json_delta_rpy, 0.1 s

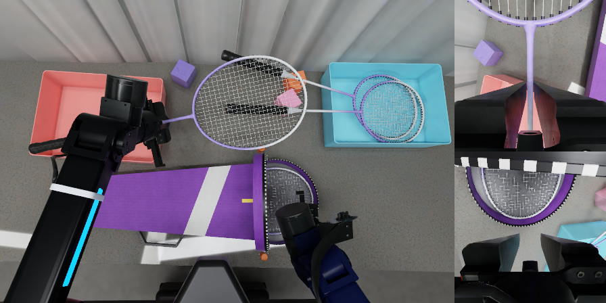R 276 -209 183, 34 -25 -91, 94 14 31, 31. L 483 113 262, 35 -25 -90, -93 -22 -30, 8. Camera 307 -1 897, 17 -3 -98, 1 -100 3

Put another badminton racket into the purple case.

{"right": {"position": {"x": 5.1, "y": 13.4, "z": 24.4}, "rotation": {"roll": 0.8, "pitch": -3.5, "yaw": 1.0}, "grip": 0.38}, "left": {"position": {"x": 3.2, "y": -18.3, "z": 4.4}, "rotation": {"roll": 0.0, "pitch": -1.1, "yaw": -1.7}, "grip": 0.00}}
